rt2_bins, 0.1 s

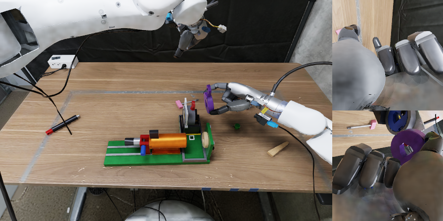R 523 -136 161, -5 77 -63, -99 -13 -8, 73, tips -67 -125 229, -66 -215 228, -27 -140 130, -8 -146 121, 9 -152 116. L 640 -20 298, 27 59 -76, 90 -44 -2, 32, tips -60 150 218, -61 193 218, -28 152 127, -8 158 118, 9 162 111. Camera 64 4 642, 67 3 -74, 2 -100 -2

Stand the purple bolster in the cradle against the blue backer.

0 131 132 115 136 133 124 83 128 128 128 128 128 128 128 128 128 128 128 128 128 128 128 128 128 128 128 128 128 165 128 128 128 128 128 128 128 128 128 128 128 128 128 128 128
